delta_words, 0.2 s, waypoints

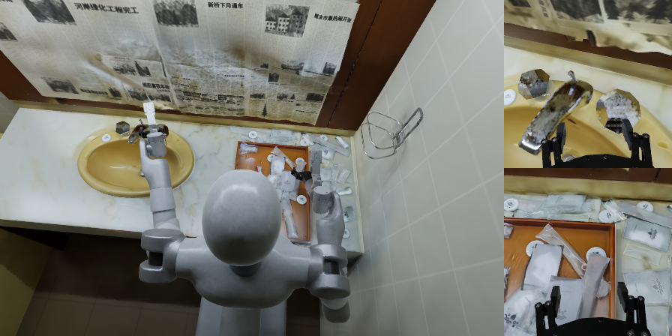R 248 1075 565, -7 61 79, 100 2 7, 71. L -436 1063 753, -38 62 69, 92 18 35, 71. Camera 1193, 2 88 47, 100 -2 0

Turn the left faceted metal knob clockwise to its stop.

L left 40 away 10 ccw 1
